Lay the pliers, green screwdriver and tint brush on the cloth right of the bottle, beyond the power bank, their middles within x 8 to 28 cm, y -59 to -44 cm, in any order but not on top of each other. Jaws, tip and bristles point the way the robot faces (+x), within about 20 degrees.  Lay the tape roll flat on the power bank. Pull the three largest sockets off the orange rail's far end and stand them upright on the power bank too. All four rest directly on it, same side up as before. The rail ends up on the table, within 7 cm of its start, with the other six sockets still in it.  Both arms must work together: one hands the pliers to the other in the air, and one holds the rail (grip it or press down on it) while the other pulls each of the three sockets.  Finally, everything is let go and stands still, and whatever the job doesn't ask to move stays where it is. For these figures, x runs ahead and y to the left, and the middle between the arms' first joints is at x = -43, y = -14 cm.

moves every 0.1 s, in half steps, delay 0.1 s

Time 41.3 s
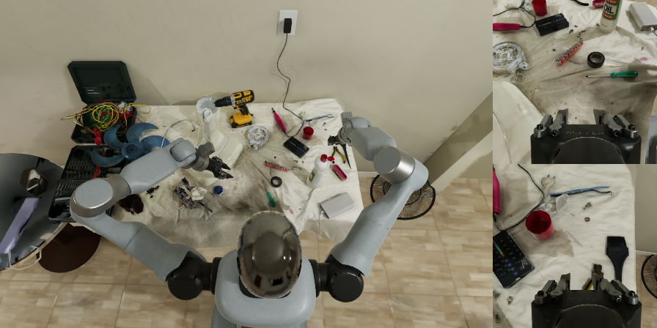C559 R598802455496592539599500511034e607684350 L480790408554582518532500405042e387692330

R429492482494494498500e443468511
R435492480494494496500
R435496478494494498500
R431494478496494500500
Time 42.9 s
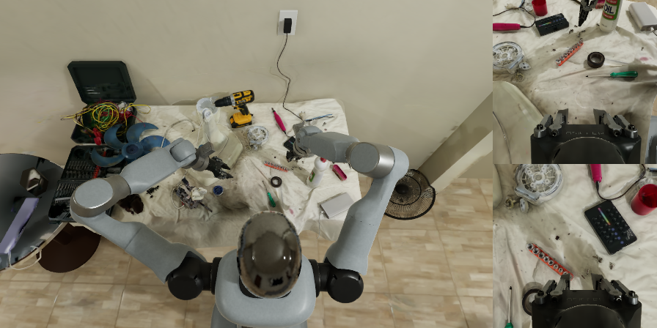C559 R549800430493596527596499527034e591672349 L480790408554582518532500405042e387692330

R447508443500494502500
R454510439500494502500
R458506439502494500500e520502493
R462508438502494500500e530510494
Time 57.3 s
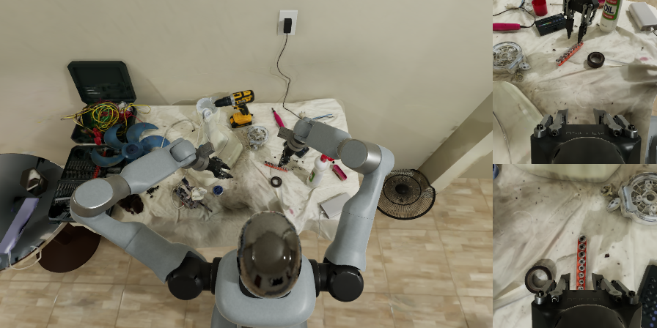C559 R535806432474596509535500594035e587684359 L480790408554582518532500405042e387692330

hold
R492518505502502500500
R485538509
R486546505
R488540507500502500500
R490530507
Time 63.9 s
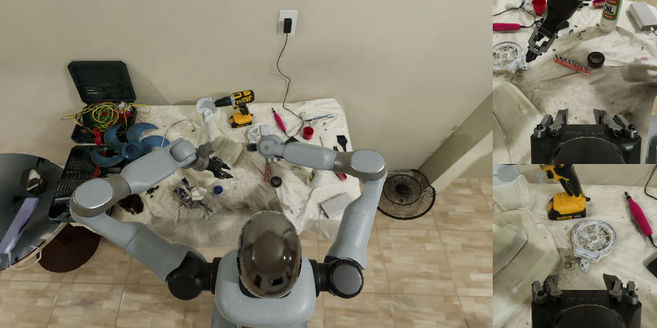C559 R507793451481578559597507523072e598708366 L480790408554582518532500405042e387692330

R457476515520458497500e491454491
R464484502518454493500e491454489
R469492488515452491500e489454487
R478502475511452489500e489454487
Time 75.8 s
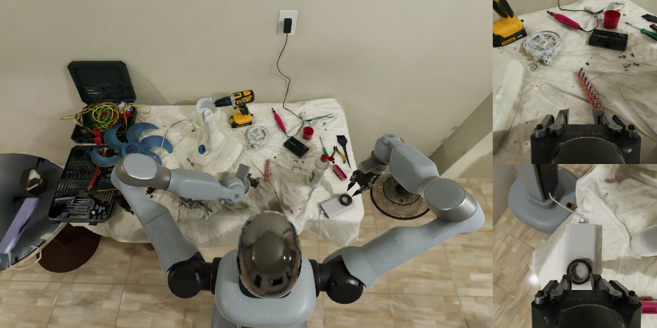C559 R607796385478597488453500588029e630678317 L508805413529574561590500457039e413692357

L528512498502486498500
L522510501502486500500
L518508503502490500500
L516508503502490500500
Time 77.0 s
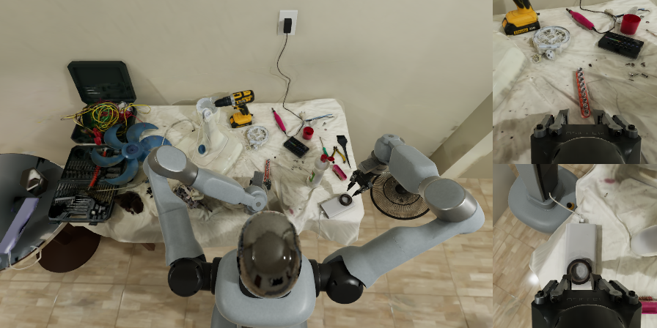C559 R607796385478597488453500588029e630678317 L517810413516571568597500478039e432698368

L510504501502494500500
L510504501500494500500
L510506501500494500500
L510504503502494498500
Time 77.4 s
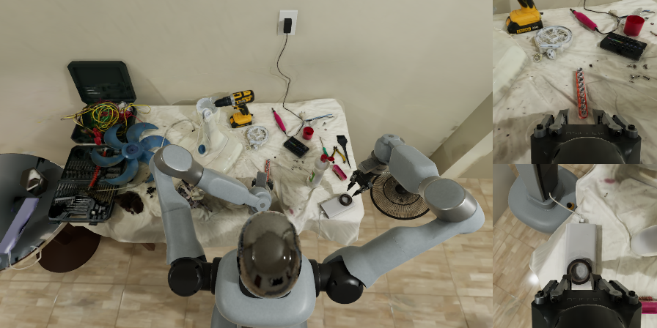C559 R607796385478597488453500588029e630678317 L518810413513571569598500482039e435700370

L510506501502494500500e509524511
L510504501500494500500e509526511
L512504501500494498500
L508502502
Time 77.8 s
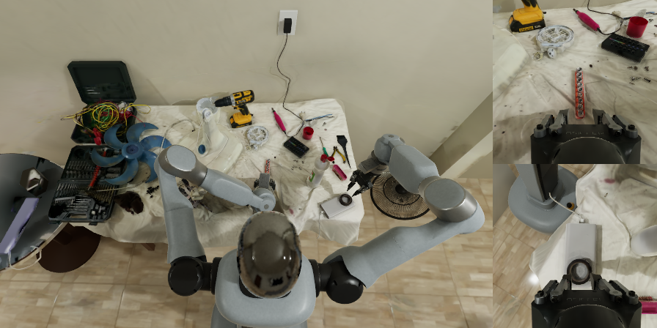C559 R607796385478597488453500588029e630678317 L520811414510570571599500487039e437703372

L504502500
hold
hold
L502506506
L501512510
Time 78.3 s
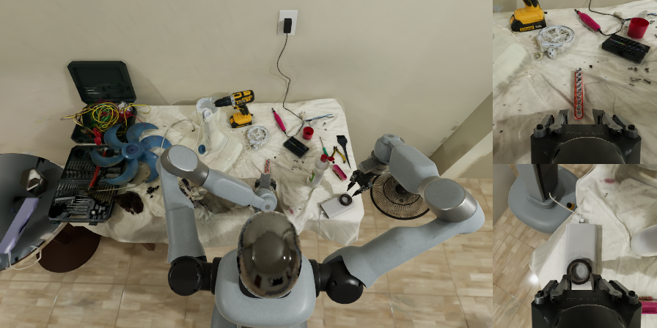C559 R607796385478597488453500588029e630678317 L520812414509570571599500487039e438704372

L501514512
L499514510500502502500
L499514510e490524503
L500512508e488528503
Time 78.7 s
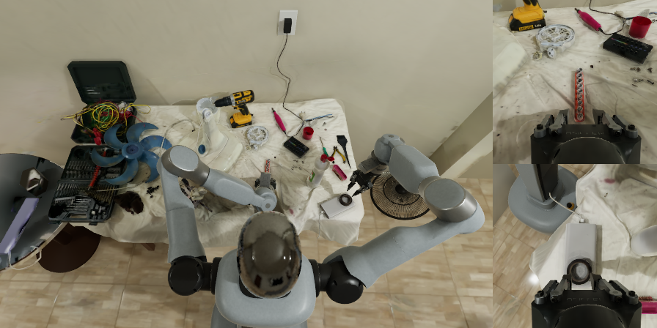C559 R607796385478597488453500588029e630678317 L521814416510570571599500486039e438706373

L498510508
L499506510
L500508508
L500508508
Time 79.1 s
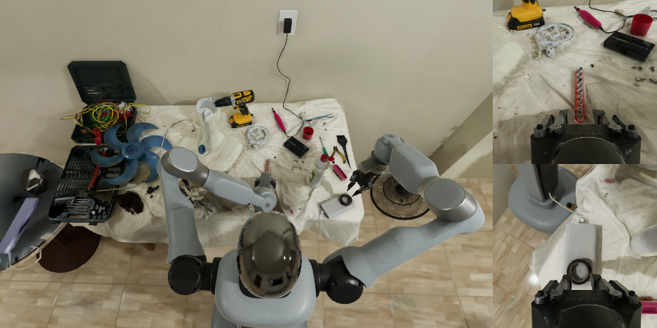C559 R607796385478597488453500588029e630678317 L520816418510570571599500486039e437709373

L500510508
L500510508e492522502
L500508504e490522501
L500506504
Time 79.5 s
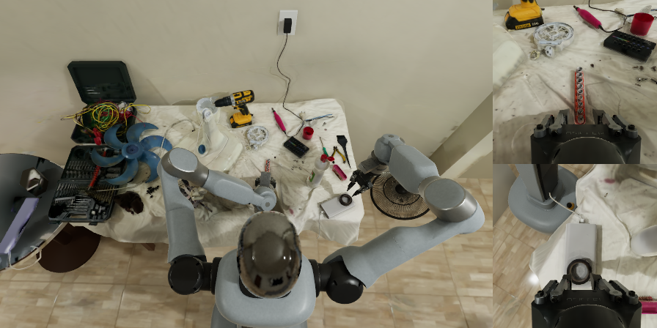C559 R607796385478597488453500588029e630678317 L520818419510570571599500486039e437712374

L502506508
L500508508
L502508506
L502508506
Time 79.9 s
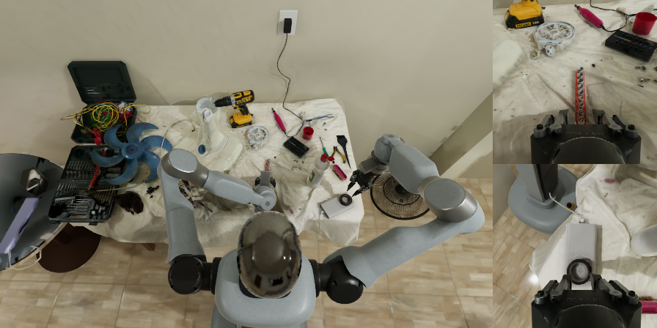C559 R607796385478597488453500588029e630678317 L520818420509570571599500487039e436714374

L502506504e494516502
L500504502498500500471e492516502
L498502500498500500471
L500500502500500500480
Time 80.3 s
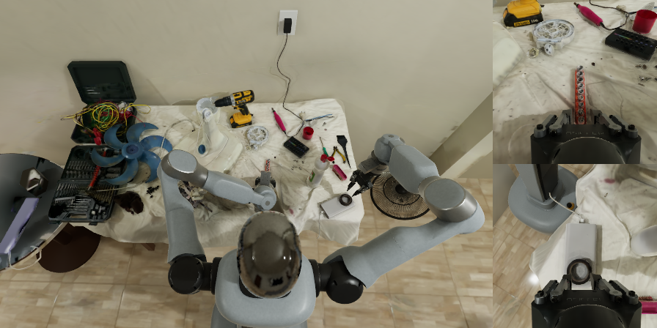C559 R607796385478597488453500588029e630678317 L521819420510571570599500486016e435715374

L500500500500500500494
L500500502500500500494
L500500500500500500494
L500500500500500500504
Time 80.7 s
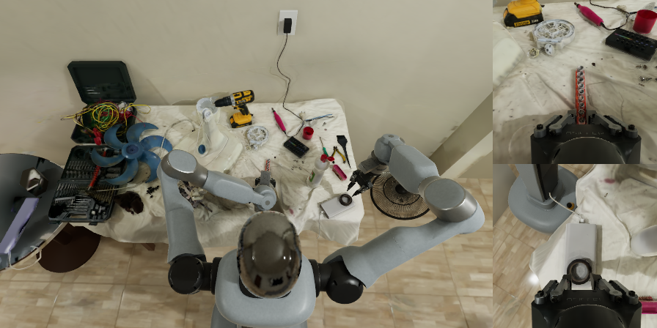C559 R607796385478597488453500588029e630678317 L521819420510571570599500486015e435715374

hold
L500500500500500500490
hold
L500500500500500500504
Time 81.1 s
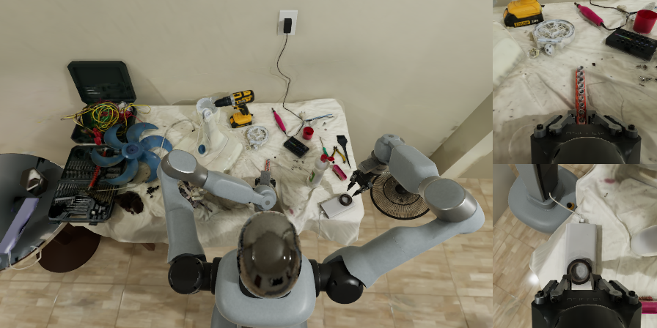C559 R607796385478597488453500588029e630678318 L521819420510571570599500486015e435715374

hold
R490502525500496498500
R479504551500492498500
R472504566502488498500
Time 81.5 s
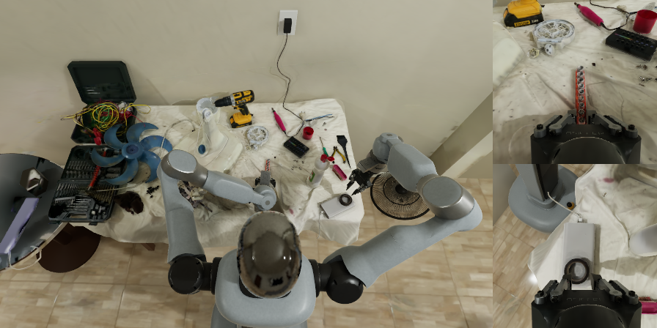C559 R605796389479597487451500587029e628679322 L521819420510571570599500486015e435715374

R476506567502490498500e478520559
R472506566502490498500e478524557
R470504566502490498500
R468504566502488498500
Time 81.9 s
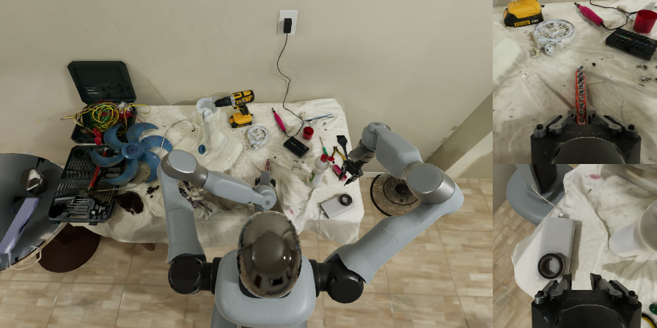C559 R600797402481597487444500583029e622682334 L521819420510571570599500486015e435715374

R470504566502488498500
R466506564502488498500
R462506564502486496500e471532552
R458506560502486496500e471534548
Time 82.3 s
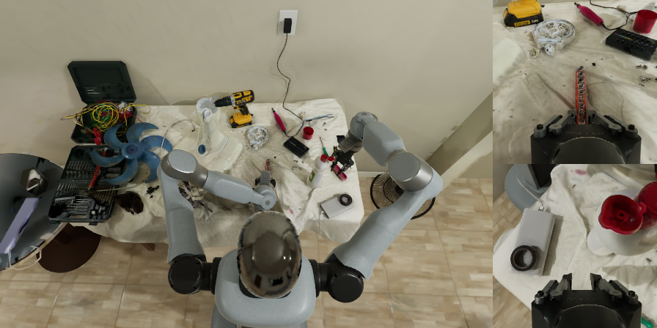C559 R593798414484598486437501577029e615686345 L521819420510571570599500486015e435715374

R454506559504486498500
R453504555504484498500
R451504553504484496500
R445506549504484496500
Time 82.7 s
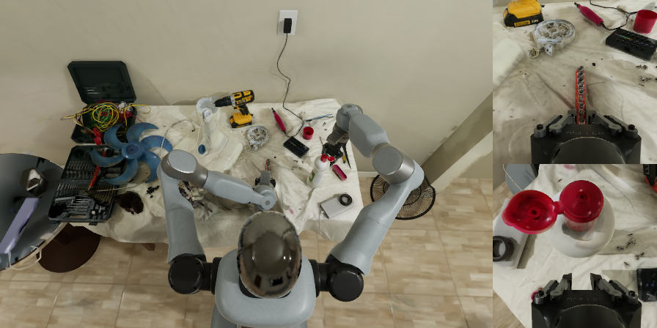C559 R584800424487598487429500570029e608691354 L521819420510571570599500486015e435715374

R443506545504482496500e460526538
R439506540504482496500e462526532
R434504536504484498500
R432504530504482496500
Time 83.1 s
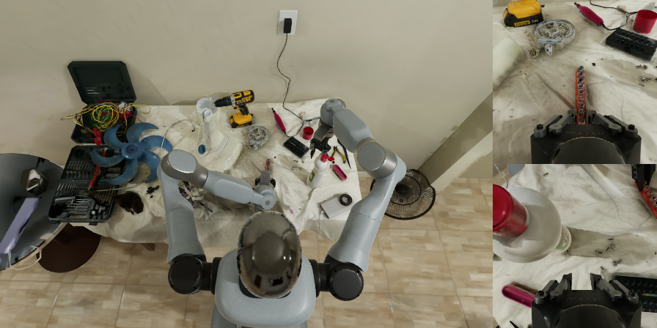C559 R572801432491599489421500561029e599695360 L521819420510571570599500486015e435715374

R434506526506482496500
R428506524506482498500e469518520
R429506518504484498500e473522518
R425506515504486498500
